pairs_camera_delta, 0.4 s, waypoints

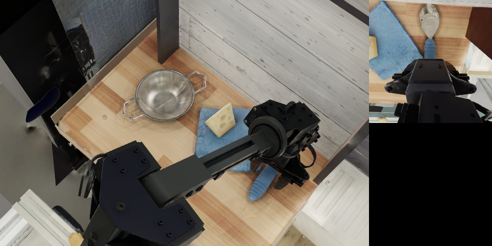R 128 76 757, -11 50 86, 79 57 -23, 36. Camera 764, 0 -37 -93

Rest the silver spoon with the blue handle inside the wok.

position x=-1 y=+8 z=+11 rotation rx=-0.4 ry=-0.5 rz=+0.5 grip=-36
